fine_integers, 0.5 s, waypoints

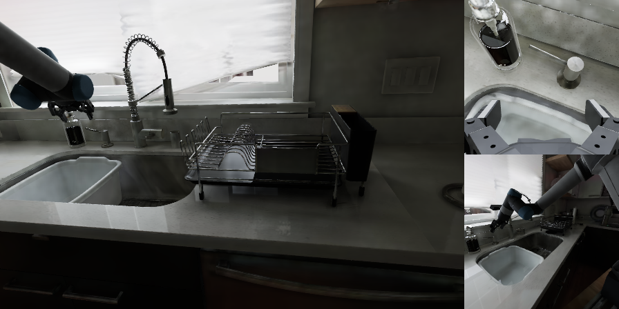R 602 521 154, 39 42 -82, 73 -68 1, 85. Camera 105 -602 395, 74 56 -37, 59 -81 -5
60210,52096,15370,-25543,-11198,-8104,8486

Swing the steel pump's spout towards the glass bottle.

60198,52147,15215,-25541,-11216,-8076,8499
